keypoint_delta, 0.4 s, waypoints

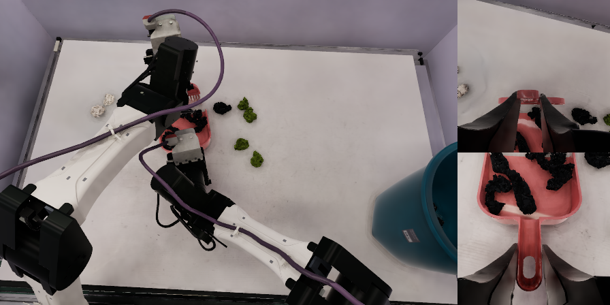R -96 707 227, -18 51 84, 98 0 21, 25. L -133 597 413, -20 50 84, 97 0 23, 21. Camera 763, 0 94 34, 100 -1 0

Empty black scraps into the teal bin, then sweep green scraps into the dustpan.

R501488499526504503477503493 L500458508484507490525507500
